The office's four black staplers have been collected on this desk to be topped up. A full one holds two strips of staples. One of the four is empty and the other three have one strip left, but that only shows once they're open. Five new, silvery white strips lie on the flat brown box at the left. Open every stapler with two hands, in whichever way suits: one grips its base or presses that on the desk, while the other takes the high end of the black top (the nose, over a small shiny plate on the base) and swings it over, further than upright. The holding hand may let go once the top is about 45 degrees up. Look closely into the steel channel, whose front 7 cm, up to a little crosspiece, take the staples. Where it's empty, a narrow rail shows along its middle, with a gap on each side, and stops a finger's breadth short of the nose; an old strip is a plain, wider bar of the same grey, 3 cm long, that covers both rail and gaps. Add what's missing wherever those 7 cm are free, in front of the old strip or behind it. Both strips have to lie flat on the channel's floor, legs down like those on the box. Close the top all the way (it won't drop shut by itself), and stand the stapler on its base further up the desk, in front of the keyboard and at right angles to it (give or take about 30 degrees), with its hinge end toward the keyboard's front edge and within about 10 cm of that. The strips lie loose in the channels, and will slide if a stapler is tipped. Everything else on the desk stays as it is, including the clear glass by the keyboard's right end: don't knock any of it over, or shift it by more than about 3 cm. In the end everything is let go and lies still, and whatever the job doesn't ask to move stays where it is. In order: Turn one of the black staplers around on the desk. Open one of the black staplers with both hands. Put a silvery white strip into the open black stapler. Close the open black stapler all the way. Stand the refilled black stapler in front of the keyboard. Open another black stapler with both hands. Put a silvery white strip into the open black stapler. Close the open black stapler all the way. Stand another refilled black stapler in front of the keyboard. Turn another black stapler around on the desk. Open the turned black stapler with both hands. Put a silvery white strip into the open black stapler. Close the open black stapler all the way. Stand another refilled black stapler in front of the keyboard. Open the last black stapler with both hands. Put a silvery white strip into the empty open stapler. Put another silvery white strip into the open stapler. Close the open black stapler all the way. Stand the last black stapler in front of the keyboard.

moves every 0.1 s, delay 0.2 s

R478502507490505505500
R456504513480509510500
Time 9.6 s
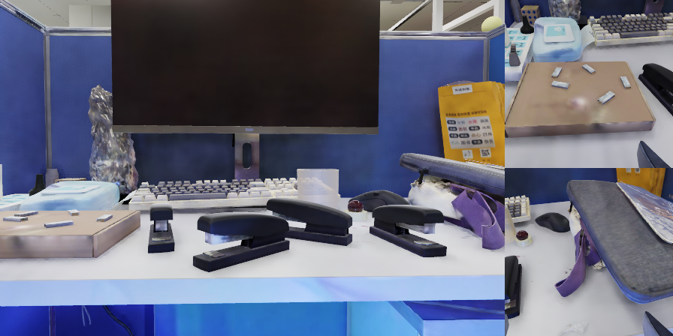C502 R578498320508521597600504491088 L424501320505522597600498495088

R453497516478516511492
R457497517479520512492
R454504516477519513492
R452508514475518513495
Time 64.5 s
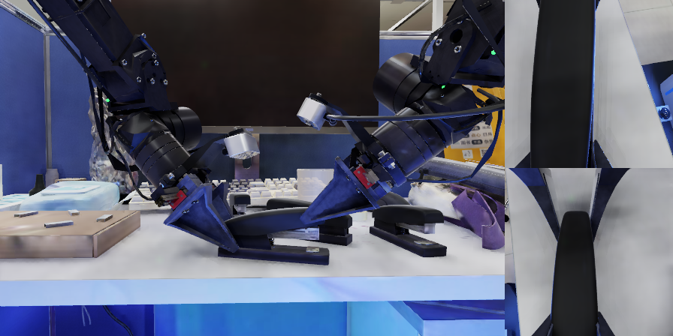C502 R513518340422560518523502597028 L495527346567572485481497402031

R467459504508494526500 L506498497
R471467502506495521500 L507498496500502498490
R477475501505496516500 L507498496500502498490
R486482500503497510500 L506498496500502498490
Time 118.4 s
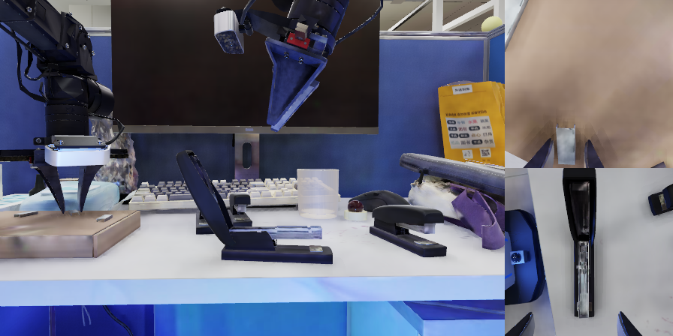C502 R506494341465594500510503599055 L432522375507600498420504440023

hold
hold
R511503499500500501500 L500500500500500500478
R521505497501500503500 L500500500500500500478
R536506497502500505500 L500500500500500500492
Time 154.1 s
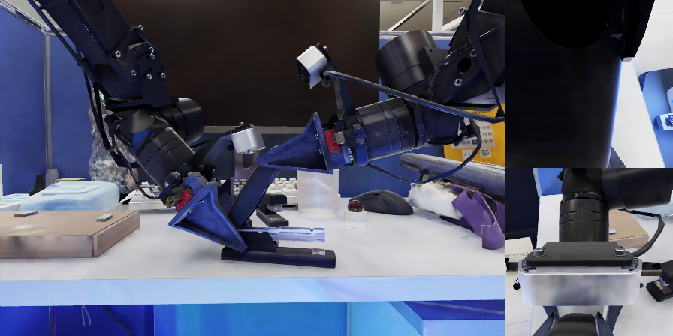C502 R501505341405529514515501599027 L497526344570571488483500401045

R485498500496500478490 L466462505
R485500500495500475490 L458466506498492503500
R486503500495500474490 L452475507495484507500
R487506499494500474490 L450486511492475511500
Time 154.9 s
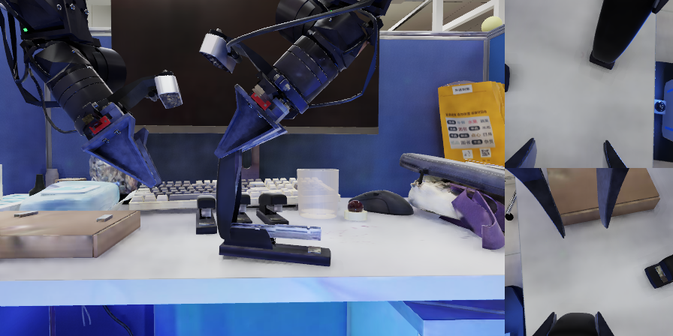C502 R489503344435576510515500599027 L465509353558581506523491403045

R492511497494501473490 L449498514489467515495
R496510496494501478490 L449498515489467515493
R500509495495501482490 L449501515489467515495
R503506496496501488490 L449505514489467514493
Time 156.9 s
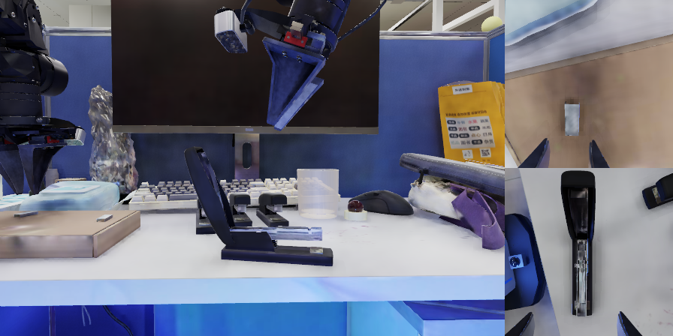C502 R507494341465594504516502599055 L415515370501600508598500479028

R499500497
R500500498
hold
hold
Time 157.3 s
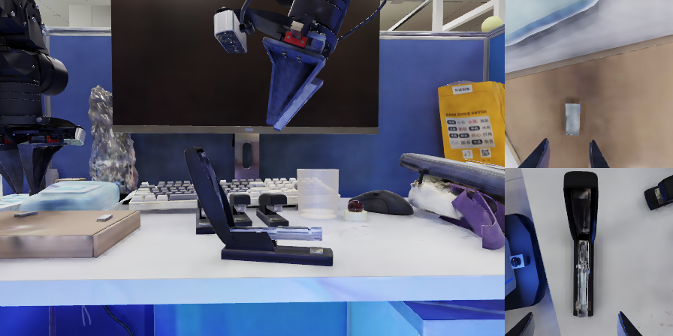C502 R507494340465594503516503599055 L415514370501600508598501479028

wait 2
L500506500500501500494
L500510500500501500494
L500513500
L499512501
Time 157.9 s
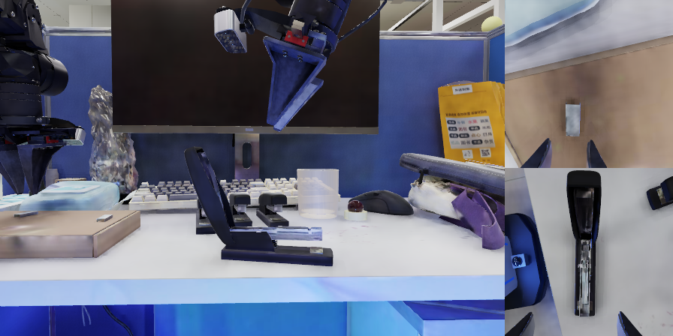C502 R507494340465594502515503599055 L415516370501600508598501479023

L499510501
L500509501
L500511500
L500512500
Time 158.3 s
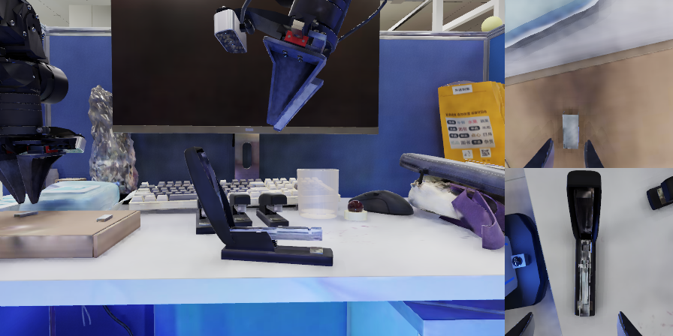C502 R507494340465594502515503599055 L415518371501600509598501479022

L500510500
L500507500
L500506499
L500506499
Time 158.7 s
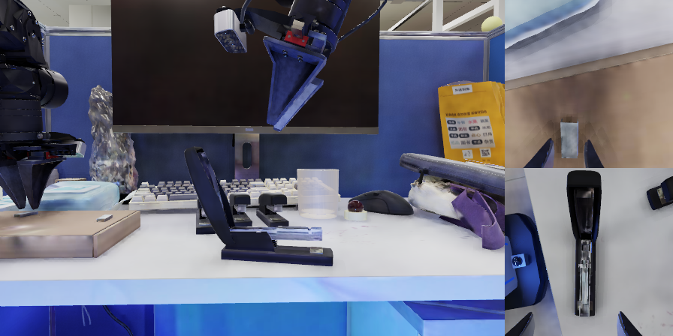C502 R507494340465594502515503599055 L415520371501600509598501479022

L501505499
L501504499
L500503499
hold
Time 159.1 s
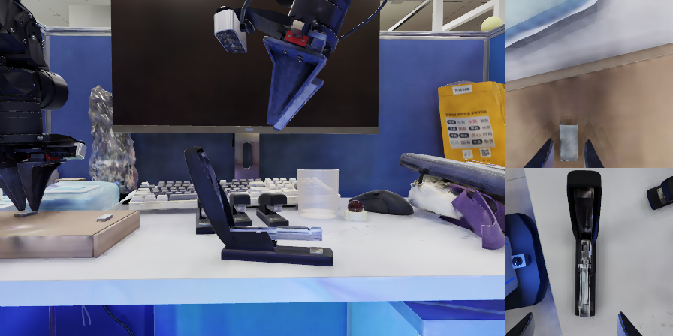C502 R507494340465594502515503599055 L415521371501600509598501478022

hold
hold
hold
R510502498500500501500 L500500500500500500478
R521505496501500503500 L500500500500500500478
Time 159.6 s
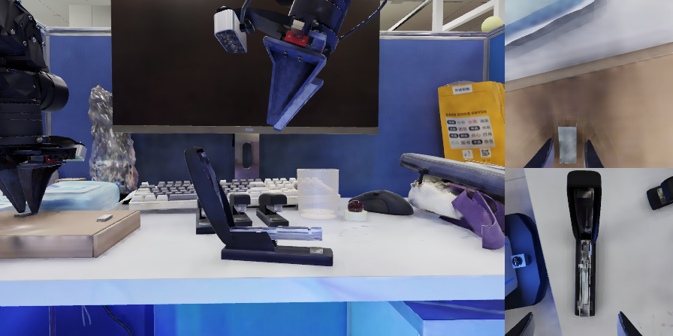C502 R507494340465594502515503599055 L415521371501600509598501478022

R535507496502501505500 L500500500500500500492
R542508496503500507500 L500500500500500500492
R545509496503500507500 L500493500500500500492
R544509495503499508500 L500486500
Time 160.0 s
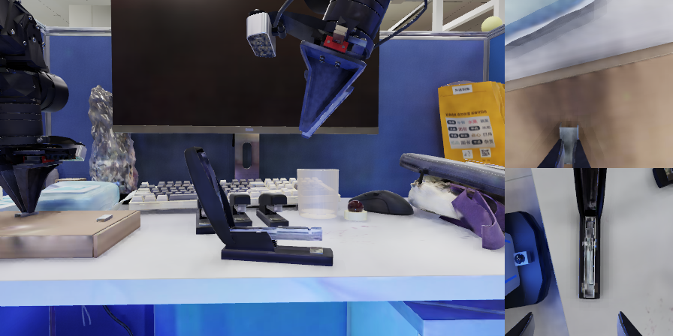C502 R519497336460592502517505598055 L415521371501600509598501478009

R544509495503498508500 L506479490500502500492
R544509494503498508500 L513477479500503500492
R545510494503498507500 L529476469501514501492
R545510493503498507500 L543477465502524501492
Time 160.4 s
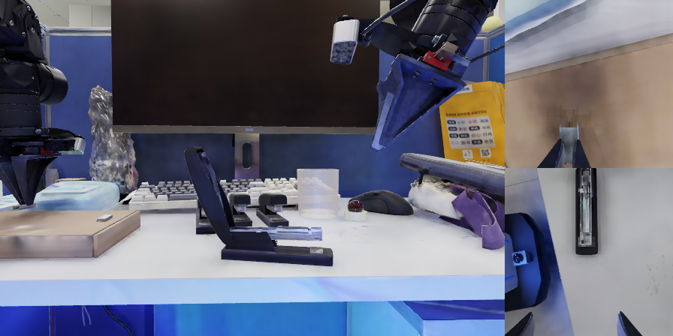C502 R538501334452587505518504598055 L416516367501600508597501476009

R536508493502498506500 L552482466502530501492
R526506494501498505500 L553486468503531501492
R511503496501498503500 L554490469503530501492
R502502497 L554491470503530501492
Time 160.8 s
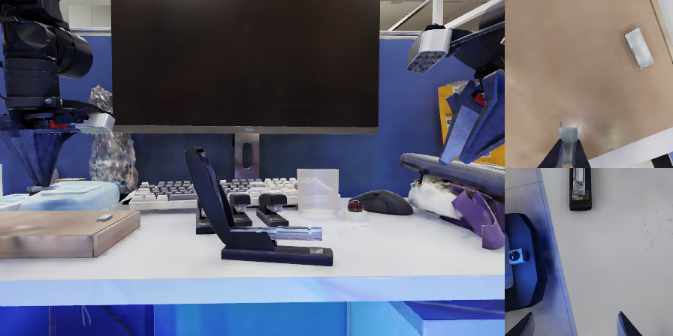C502 R553503332446584507517503598055 L435510354503600508583502445009

R498502499 L555492472503530501492
L555493472502529501492
L556494473502529501492
L556494474502529501492
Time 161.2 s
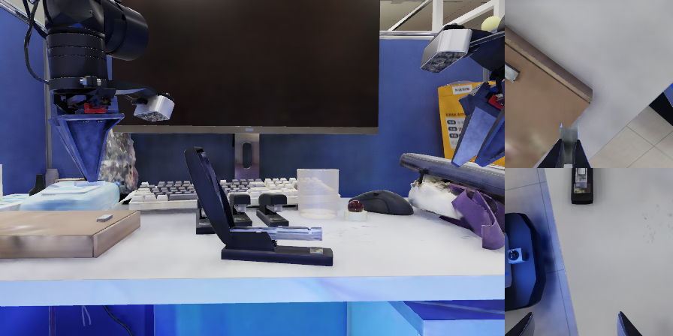C502 R554504331445583507517502599055 L457507342505599509555505417009

L558494478502530501492
L559495482502530501492
L559501491501529502492
L559504500501529502492
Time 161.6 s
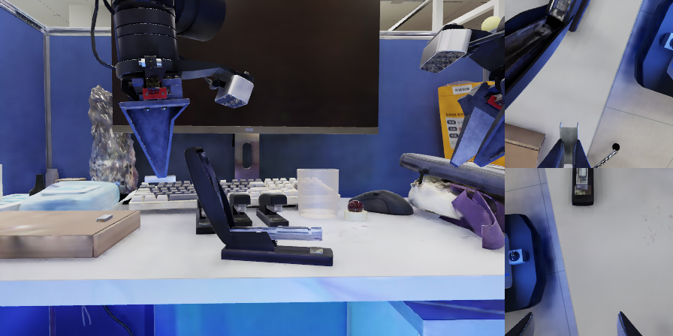C502 R554504331444583507516503599055 L481506334508599509518508402009

L550516518501525502492
L541524530501521502492
L524524531500512501492
L512519525500505500492
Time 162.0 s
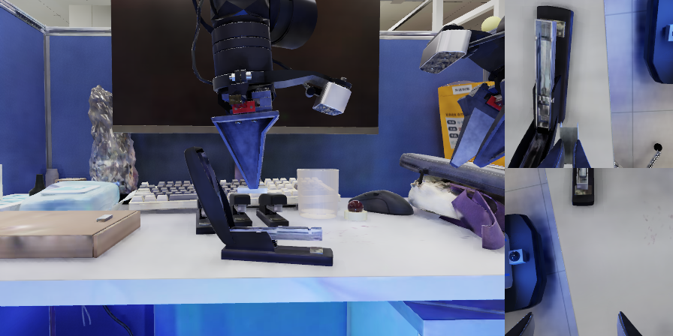C502 R554504331444583507516503599055 L503512340509599508485509402009

L505507513
L503501504
L503497498
L502497498
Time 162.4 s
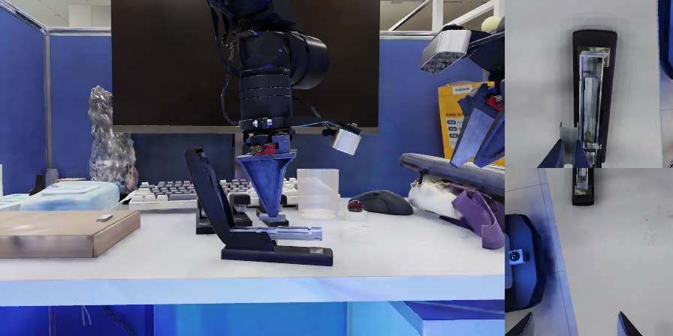C502 R554504331444583507516503599055 L505517347508599508482509402009

L502498498
L502498498
L502498498
L501498498
hold
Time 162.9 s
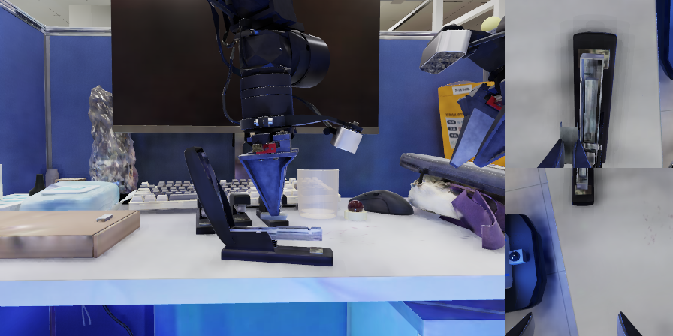C502 R554504331444583507516503599055 L505517346509599507481509402009

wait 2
L509501496
L516503493
L518505492500501500492
L513508494
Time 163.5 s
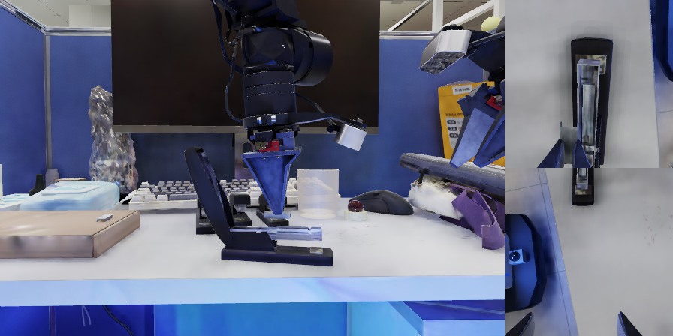C502 R554504331444583507516503599055 L509516345510599508480510402009

L509506497
L508505497
L504507498
L501509499
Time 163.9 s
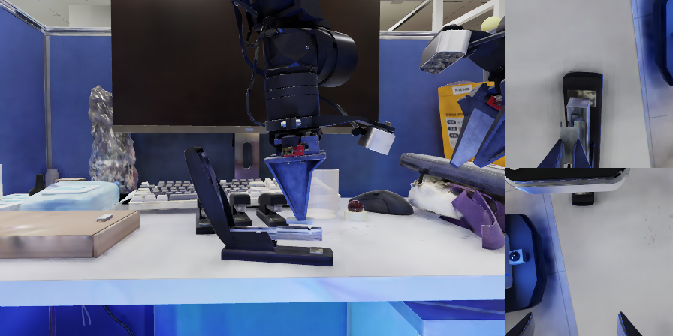C502 R554504331444583507516503599055 L513518343510599507479509403009

L499508500
L499505500
L499502499
L499501499
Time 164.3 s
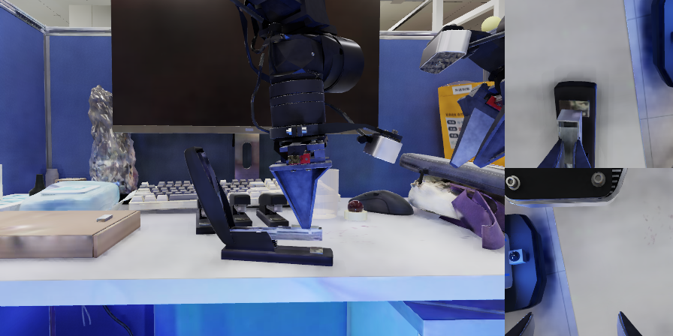C502 R554504331444583507516503599055 L513520342509599506479508403009

L499502498
L499502497
L499502498
L499502498
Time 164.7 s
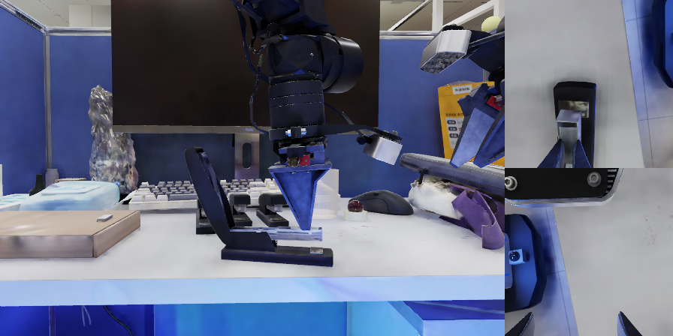C502 R554504331444583507516503599055 L513520341510599507479509403009

L499502499
L499502499
L499502499
L499502499
L499502499
L499502499
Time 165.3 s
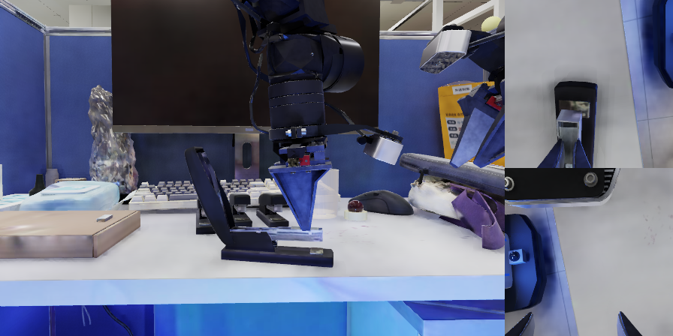C502 R554504331444583507516503599055 L513520341510599508480509403009

L499502499
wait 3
L500501499499500500514
L500501499499500500511
L499501499499500500507
hold
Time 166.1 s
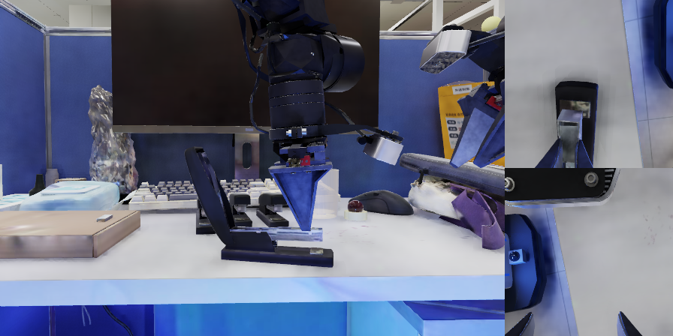C502 R554504331444583507516503599055 L513521341509599507480509402019

hold
hold
L501492501
L501484501
L492474489
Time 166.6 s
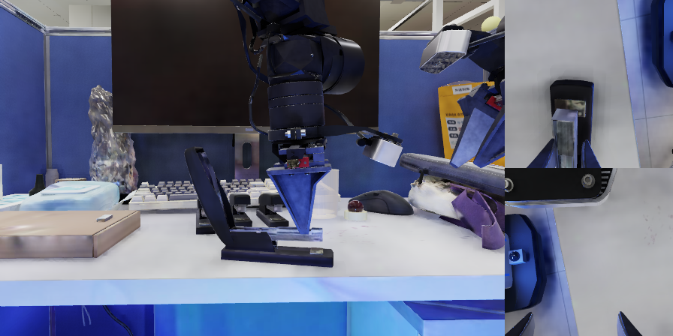C502 R554504331444583507516503599055 L513520340509599506480508402019

L483469477
L471468475501491499500
L463470481501481498500
L457480493501471498500
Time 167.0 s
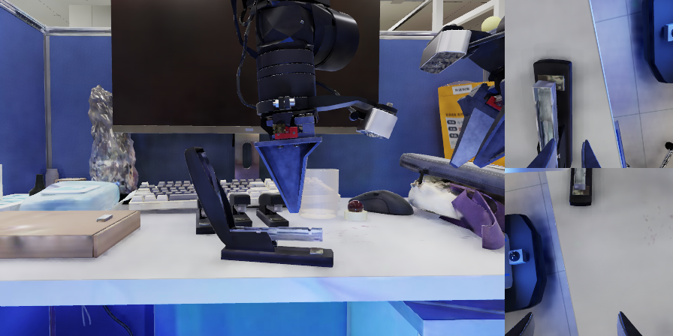C502 R554504331444583507516503599055 L507511333509599505482507402019

L455488502501465498500
L455493509501463498500
L455495513501463498500
L457496518502463499500
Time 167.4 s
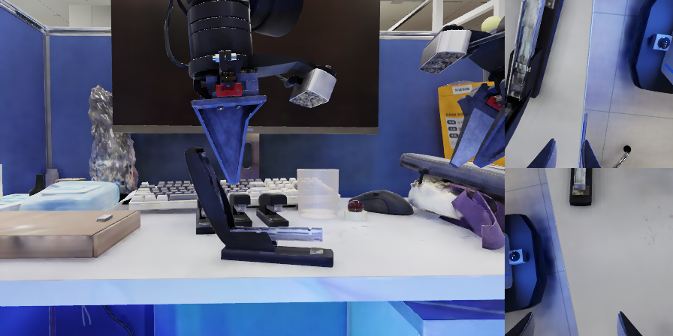C502 R554504331444583507516503599055 L488506330508599507523505403019

L458497521501463499500
L460498526501463499500
L461497529501463499500
L464498532501464499505
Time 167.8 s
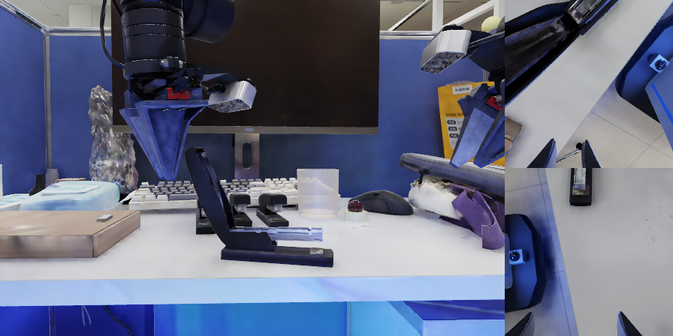C502 R554504331444583507516503599055 L472506336505600508564503423019

L466498535501464499505
L468501537500464500500
L469501538499463500500
L470506537499463500500
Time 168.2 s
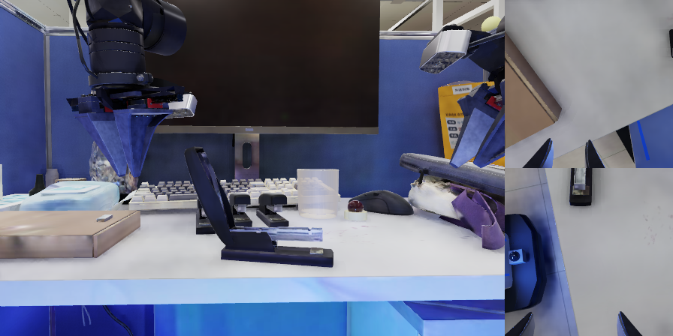C502 R554504331444583507516503599055 L459507348503600509592501461024

L470510535499464500500
L477516526500475501500
L483520518501486501500
L492512511501494501500
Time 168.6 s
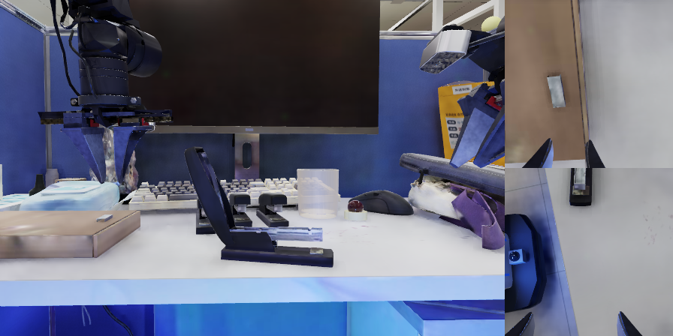C502 R554504331444583507516503599055 L448511360500600507600500503024

L496503506502497501500
L498498503
L498497503
L498495503
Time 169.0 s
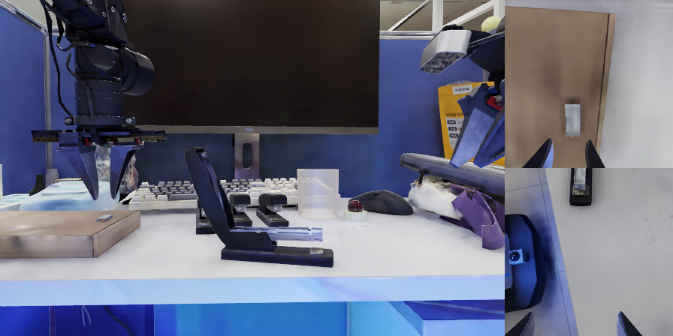C502 R554504331444583507516503599055 L447516362500600507600500508024

L498495503
L498496503
L499497503
L500498502
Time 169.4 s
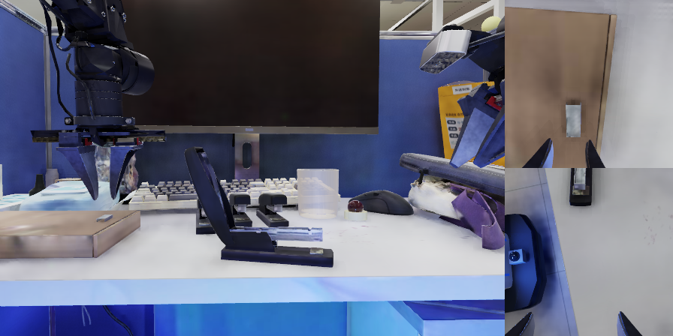C502 R554504331444583507516503599055 L447515362499600508600500508024

hold
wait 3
L500505500500500501500
L500510499
L501513498
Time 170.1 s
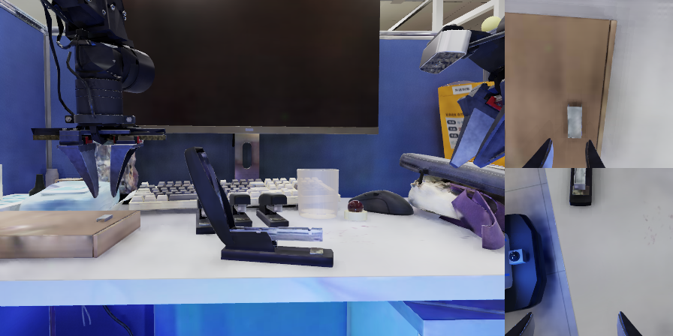C502 R554504331444583507516503599055 L447515363498600509600501508024

L501511499
L500510500499501501500
L500509499
L500512497
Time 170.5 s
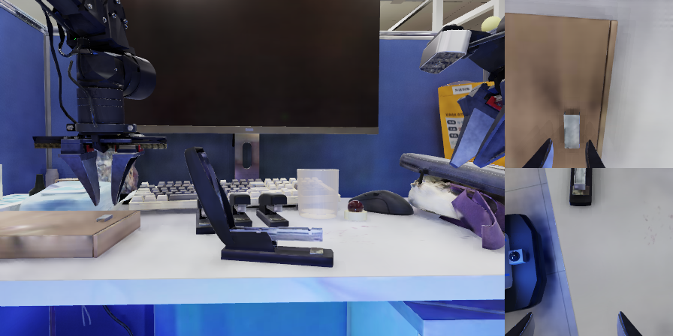C502 R554504331444583507516503599055 L447517363498600510600501508024

L500513497
L500511498
L499508499
L499507498
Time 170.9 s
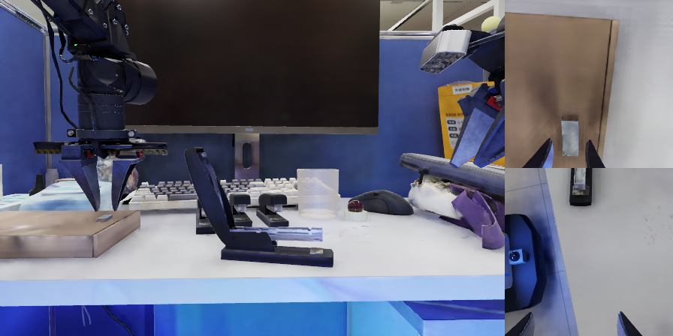C502 R554504331444583507516503599055 L447520363498600509600502508024

L499506498
L499506498
L499506498
L499504498
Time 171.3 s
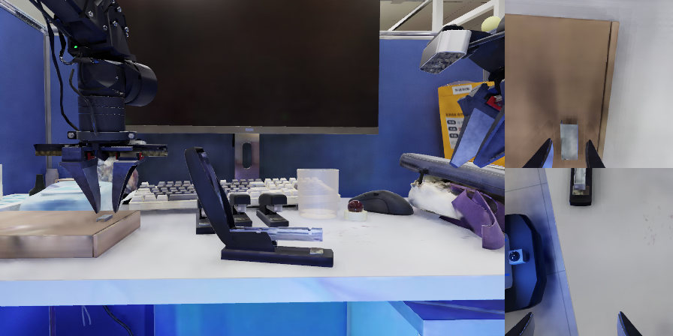C502 R554504331444583507516503599055 L447520363498600509600502508024

L499502499
hold
hold
hold
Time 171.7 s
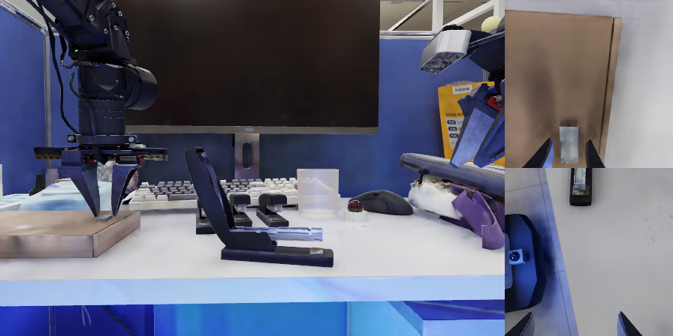C502 R554504331444583507516503599055 L447521363497600508600502508024

hold
L500500500500500500477
L500500499500499500477
L500500500500500500490
L500500500500500500492
L500500500500500500492
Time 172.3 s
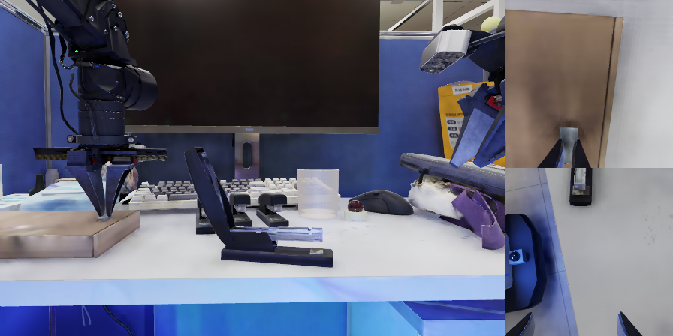C502 R554504331444583507516503599055 L447521362497600508600502508009

L500500500500500500492
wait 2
L500493500
L500486500
L505478495500503500492
L509473488500507500492
L518473478501519501492
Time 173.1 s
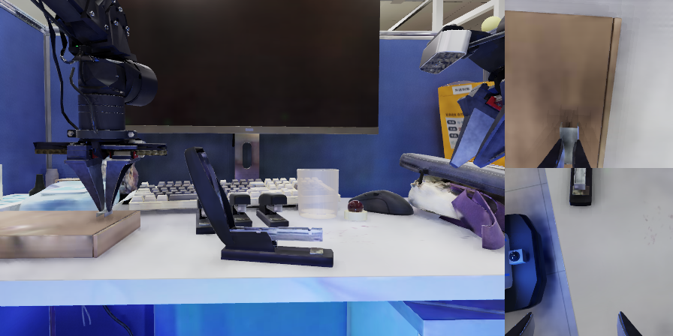C502 R554504331444583507516503599055 L447518362497600507600503507009

L524476471502529501492
L528484466502535501492
L528489465501536501492
L529491468502536500492
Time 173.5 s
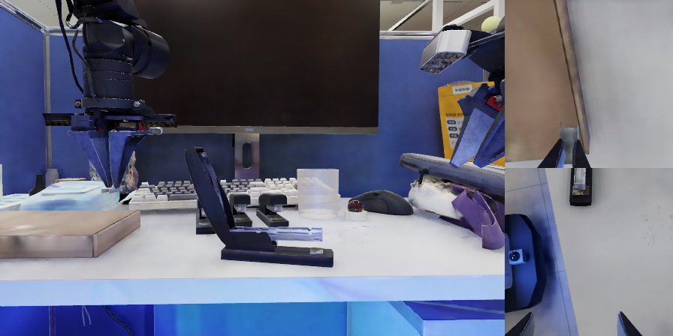C502 R554504331444583507516503599055 L455510352498600509597504476009

L530492469502536500492
L534493471502536500492
L537494472502536500492
L539495476502535500492
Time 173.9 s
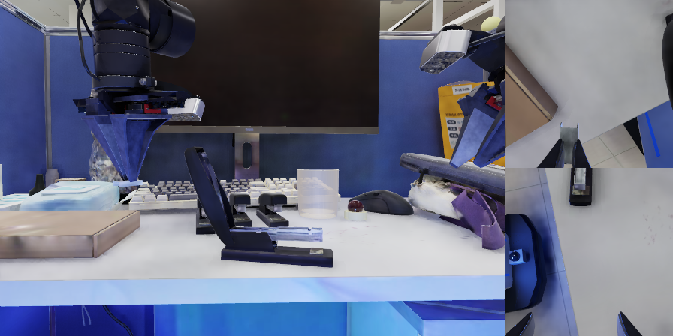C502 R554504331444583507516503599055 L466507340501599510576506436009

L541495480501535500492
L544496487501535500492
L545499492501536500492
L543505500500536501492
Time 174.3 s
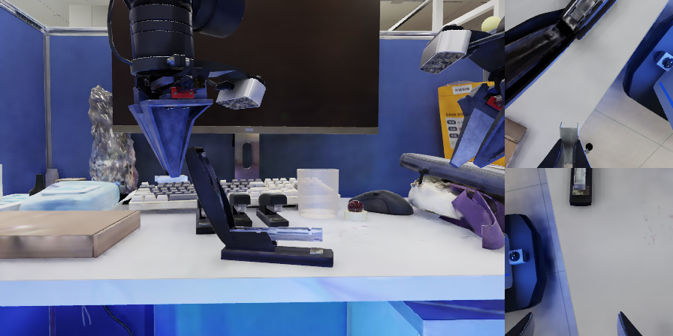C502 R554504331444583507516503599055 L482505333505599511540508409009

L542509507500536501492
L536517517500534501492
L531521523500533500492
L522521525499521500492
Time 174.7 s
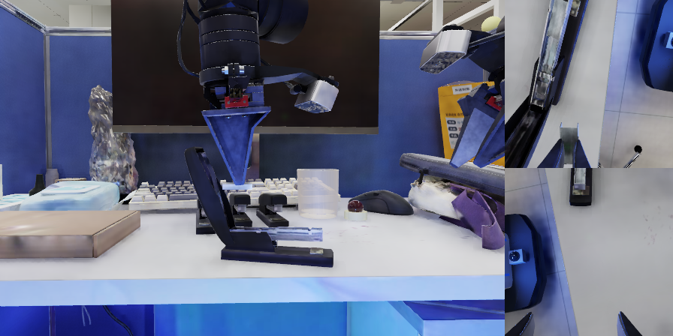C502 R554504331444583507516503599055 L498509337507599509497509400009

L515519523499510499492
L508510513499503499492
L504502503
L504498498
